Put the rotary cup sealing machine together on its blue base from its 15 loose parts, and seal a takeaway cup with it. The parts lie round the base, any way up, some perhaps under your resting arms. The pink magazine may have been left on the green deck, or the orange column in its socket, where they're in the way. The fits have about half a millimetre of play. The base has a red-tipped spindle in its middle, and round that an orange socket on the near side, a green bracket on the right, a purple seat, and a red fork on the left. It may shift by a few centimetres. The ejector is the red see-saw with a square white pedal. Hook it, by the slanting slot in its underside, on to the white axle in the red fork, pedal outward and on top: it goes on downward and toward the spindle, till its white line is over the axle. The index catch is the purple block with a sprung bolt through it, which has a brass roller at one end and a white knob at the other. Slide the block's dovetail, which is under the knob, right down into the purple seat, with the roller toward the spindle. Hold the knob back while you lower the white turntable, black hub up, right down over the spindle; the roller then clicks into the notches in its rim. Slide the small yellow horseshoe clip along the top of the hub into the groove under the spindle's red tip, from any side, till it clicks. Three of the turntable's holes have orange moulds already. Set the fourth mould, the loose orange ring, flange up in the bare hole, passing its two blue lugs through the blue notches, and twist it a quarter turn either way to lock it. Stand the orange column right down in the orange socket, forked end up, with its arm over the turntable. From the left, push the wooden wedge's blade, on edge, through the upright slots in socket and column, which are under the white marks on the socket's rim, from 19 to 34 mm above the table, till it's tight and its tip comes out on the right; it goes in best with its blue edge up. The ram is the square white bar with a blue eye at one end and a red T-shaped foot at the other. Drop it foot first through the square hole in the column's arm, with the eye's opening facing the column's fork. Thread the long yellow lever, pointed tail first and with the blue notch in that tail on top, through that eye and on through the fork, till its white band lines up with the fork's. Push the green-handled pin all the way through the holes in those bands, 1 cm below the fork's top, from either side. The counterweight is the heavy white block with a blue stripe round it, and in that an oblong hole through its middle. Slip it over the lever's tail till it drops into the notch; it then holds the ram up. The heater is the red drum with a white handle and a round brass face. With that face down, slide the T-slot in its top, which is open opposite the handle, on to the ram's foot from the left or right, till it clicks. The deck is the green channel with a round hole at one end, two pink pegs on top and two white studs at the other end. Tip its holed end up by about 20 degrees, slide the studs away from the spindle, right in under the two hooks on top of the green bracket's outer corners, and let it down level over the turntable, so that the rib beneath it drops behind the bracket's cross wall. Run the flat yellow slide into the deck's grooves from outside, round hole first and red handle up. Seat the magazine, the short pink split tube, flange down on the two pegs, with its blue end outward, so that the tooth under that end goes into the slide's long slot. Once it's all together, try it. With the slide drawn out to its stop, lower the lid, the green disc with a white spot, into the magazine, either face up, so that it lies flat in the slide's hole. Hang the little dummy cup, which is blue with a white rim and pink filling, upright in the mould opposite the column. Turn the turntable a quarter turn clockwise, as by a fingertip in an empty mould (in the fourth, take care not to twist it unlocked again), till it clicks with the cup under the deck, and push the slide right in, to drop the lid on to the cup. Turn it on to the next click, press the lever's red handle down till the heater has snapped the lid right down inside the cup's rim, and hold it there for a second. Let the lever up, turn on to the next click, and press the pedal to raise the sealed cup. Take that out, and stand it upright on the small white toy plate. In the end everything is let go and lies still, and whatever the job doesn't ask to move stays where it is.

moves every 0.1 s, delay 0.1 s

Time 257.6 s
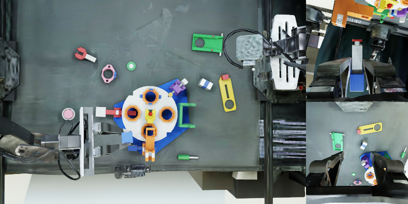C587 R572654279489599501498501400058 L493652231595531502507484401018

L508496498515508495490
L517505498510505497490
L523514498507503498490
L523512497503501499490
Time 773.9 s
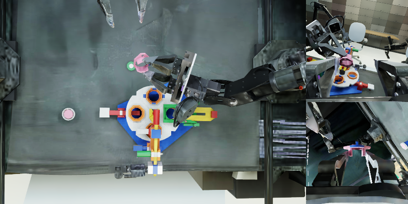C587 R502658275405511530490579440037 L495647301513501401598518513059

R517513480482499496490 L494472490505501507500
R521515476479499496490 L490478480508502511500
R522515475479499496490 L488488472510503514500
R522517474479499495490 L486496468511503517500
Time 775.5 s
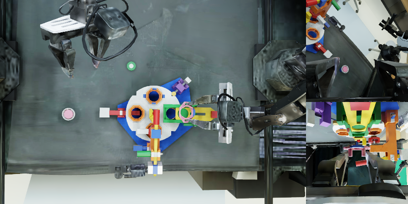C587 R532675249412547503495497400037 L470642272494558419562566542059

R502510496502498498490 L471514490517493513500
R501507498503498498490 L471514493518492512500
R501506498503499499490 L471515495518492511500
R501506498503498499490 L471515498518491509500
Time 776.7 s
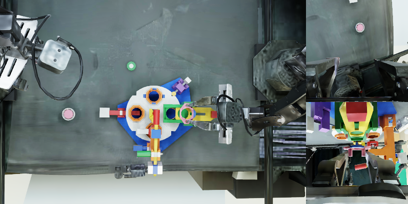C587 R533677248412548502496497400037 L438649272498595469521530593059

R500503499 L489514510511493501500
R500503499 L490514511511492500500
R500503499 L489513511511492500500
R500504499 L493511508507495501500
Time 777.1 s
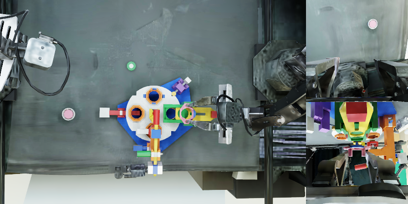C587 R533677248412548502496497400037 L433650275504598482512517598059

R500504499 L496511508506496501500
R500503499 L496511508506496501500
R500503499 L496511508506496501500
R500503499 L496511508506496501500
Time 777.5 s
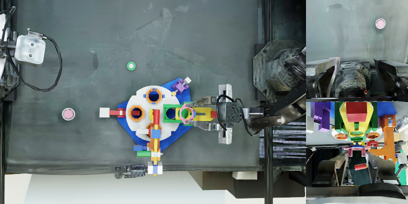C587 R533677248412548502496497400037 L430651277508599490506510599059

R500503499 L497511508506495501500
R500504499 L497511508506496501500
R500503499 L499510507505497502500
R500503499 L500510504504499503500
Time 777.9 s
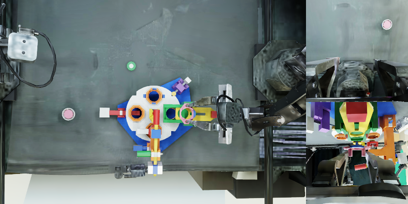C587 R533677248412548502496497400037 L428652279511599495502505600059

R500503499 L502509502502499503500
R500503499 L503509502502500503500
R500503499 L503509503502499504500
R500502499 L503509502502500504500
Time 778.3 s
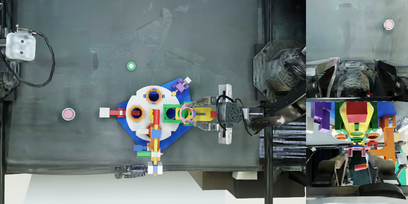C587 R533678248412548502496498400037 L427652279512599496501503600059

L503509502501500504500
L503509502501500504500
L503509502501499504500
L502509502502500504500
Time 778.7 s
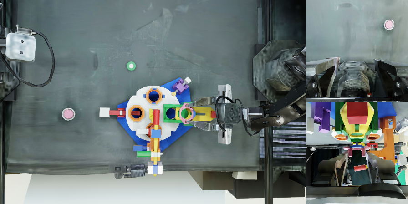C587 R533678248413549502497499400037 L427652279512599497501503600059

L503509502502500504500
L503509502501500504500
L502509502501500504500
L502509502501499504500
R501500500 L502509502501499504500
R502502500 L503508502501500504500
R503503500 L503509502501500504500
R503503501 L503509502502500504500
R503504501 L502509503502499504500
R502504501 L503509502501500504500
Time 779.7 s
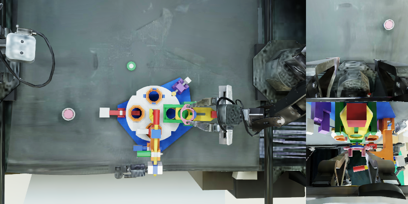C587 R533679247413549502498499400037 L427652279512599497501503600059

R501505502 L502509502501499504500
R501505501 L503508502501499504500
R501506502 L503508502501500504500
R500505502 L503509502501500504500
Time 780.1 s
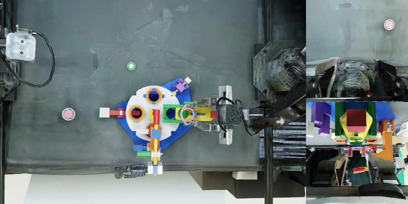C587 R534680247413549502498499400037 L427652279512599497501503600059

R500506501 L503509502502500504500
R500505501 L502509502502500504500
R500507502 L502509502501500504500
R500508501 L503509502501499504500
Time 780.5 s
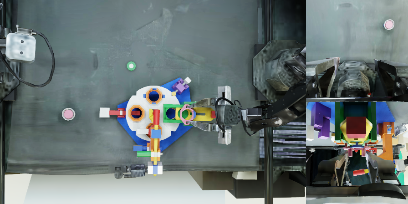C587 R534682247413549502498499400037 L427652279512599497501503600059

R499508501 L503509502501499504500
R500508501 L503509502501500504500
R501505500 L502509502501500504500
R501504500 L503509503502499504500
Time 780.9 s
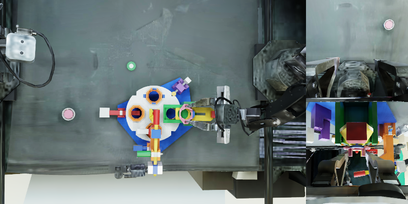C587 R533683248412548502497499400037 L427652279512599496501503600059

R501505500 L503509503502499504500
R501502500 L502509502501500504500
L502509502501500504500
L503509502501500504500
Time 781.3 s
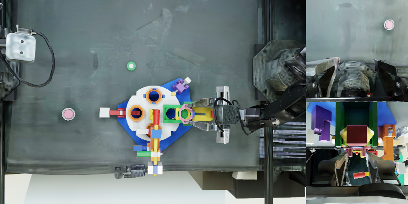C587 R533684247412548502497500400037 L427652279512599497501503600059

R501502501 L503509503502500504500
L502509503502500504500
L502509502501500504500
L503509502501499504500
R501502500 L502509502501500504500
L503508502501500504500
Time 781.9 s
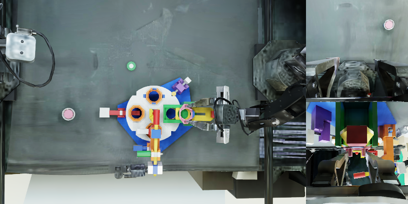C587 R533684247412548502497500400037 L427652279512599497501503600059

L503509503502500504500
L503509503502500504500
L503509502501500504500
R500502500 L502509502501499504500
R500505500 L503509502501500504500
R500505500 L503509503502500504500
R501505500 L503508503502500504500
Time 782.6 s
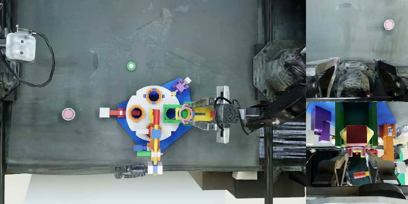C587 R533684248412548502497499400037 L427652279512599497501503600059

R500505500 L503509502501500504500
R501505500 L503508502501499504500
R501505500 L502509502501500504500
R501505500 L503509503502500504500
R501505500 L502509503502500504500
R500504500 L503509502501500504500
R501505500 L503509502501499504500
R501505500 L503509502501499504500
R501505500 L503508503502500504500
R501505500 L503509503502500504500
R501505500 L502509502501500504500
R501505500501500498514 L503509502501500504500
R500504500501500498511 L503509502501500504500
R501504500501500498509 L503509502501500504500
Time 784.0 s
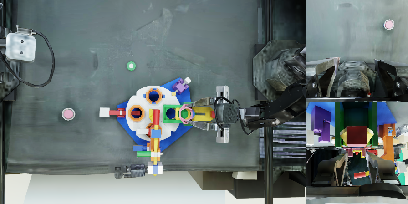C587 R534685247412548501498498400042 L427652279511599497501503600059

R499502502 L502509503502500504500
R499502502 L503509503502500504500
R499501503 L503509502501500504500
R499501502 L503508502501499504500
R499501502 L503509502501500504500
R498501503 L503509503502500504500
R498501502 L503509503502500504500
R498501503 L503509502501500504500
R498501502 L503508502501499503500
R498501503 L502509502501500504500
R498502502 L503509503502500504500
R498501503 L503509502501500504500
R498501503 L503509502501500504500
R498501503 L503509502501500504500
R498501503 L503509503502500504500
R498501503 L503509503502500504500
R511493502 L503509502501500504500
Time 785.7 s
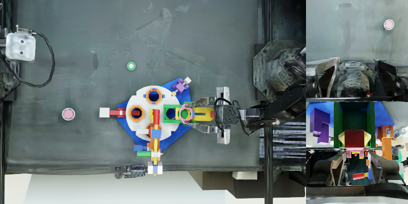C587 R534685247413549501498499400047 L427652279512599497501503600059

R524485502500501501500 L503509502501499504500
R525479503500504500500 L503509502501500504500
R520480505501507499500 L503509503502500504500
R508486512503512495489 L503509503502500504500
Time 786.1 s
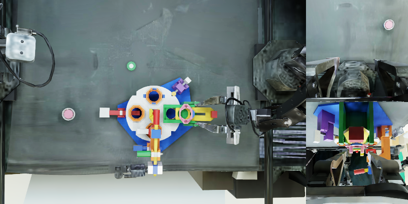C587 R541681248414550506494501400047 L427652279512599497501503600059

R499487513504515493489 L503509502501500504500
R496489511503516490486 L503509502501499504500
R495492512503518488491 L503509502501500504500
R498496509502516485488 L503509502501500504500
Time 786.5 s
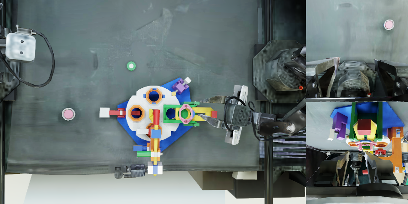C587 R542679252421558521480508402031 L427652279512599497501503600059

R501497505502514484492 L503509503502500504500
R504498500500512482488 L503509503502500504500
R506498495498510481492 L503509502501500504500
R508498491496508481490 L503509502501499504500
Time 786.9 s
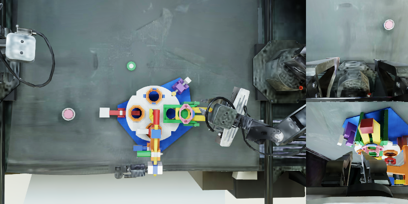C587 R543680254440573534467517407017 L427652279512599497501503600059

R508497489495506482494 L503509502501500504500
R505496490496504487500 L503509503502500504500
R503494490496502491492 L503509503502500504500
R502494491496501493492 L503509502501500504500
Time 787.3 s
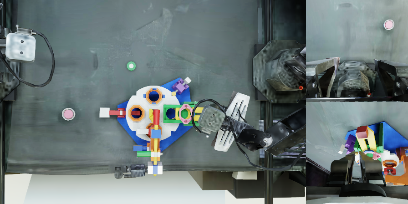C587 R546681251459584535466521409004 L427652279512599497501503600059

R502494490496500494500 L503509502501499504500
R501494491496500494500 L503509502501500504500
R501493491496500494500 L503509502501500504500
R500493492496500496500 L503509503502500504500
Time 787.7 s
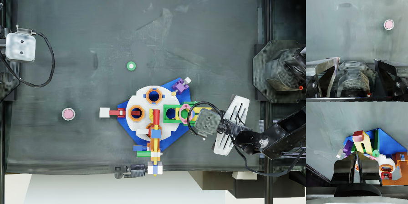C587 R548681249468589532467522408000 L427652279512599497501503600059

R498494495497500498500 L503509503502500504500
R497494497 L503509502501500504500
R497494498 L503509502501499504500
R497494498 L503509502501500504500
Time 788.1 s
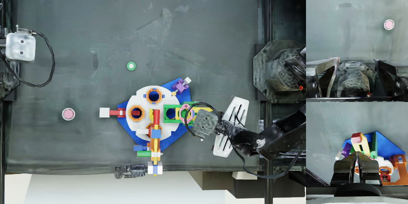C587 R549681247472591530468521408000 L427652279512599497501503600059

R497494499 L503509503502500504500
R497494499 L503509503502500504500
R496494498 L503509502501500504500
R497494499 L503509502501499504500
R496494498 L503509502501500504500
R496494498 L503509502501500504500
R496493498 L503509503502500504500
R496493499 L503509503502500504500
R497494498 L503508502501500504500
R496494499 L503509502501499504500
R497503499 L503509502501500504500
R497511498 L503508502502500504500
R497511500 L503508502502500504500
R499512501 L503508502501500504500
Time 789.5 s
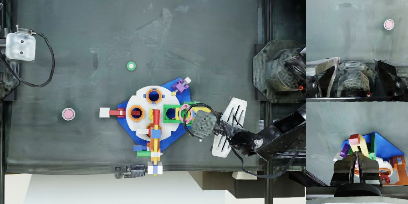C587 R548683247472591530468520407000 L427652279511599497501503600059

R501512501 L503509502501499504500
R501509501 L503509502501499504500
R504504501 L503508503502500504500
R507500500 L503508503502500504500
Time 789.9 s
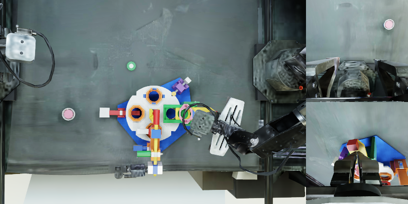C587 R548688247472591530468520408000 L427652279511599497501503600059

R508498499 L503508502501500503500
R509497499 L503509502501499504500
R510497498 L503508502501499503500
R510497498 L503509502501500504500
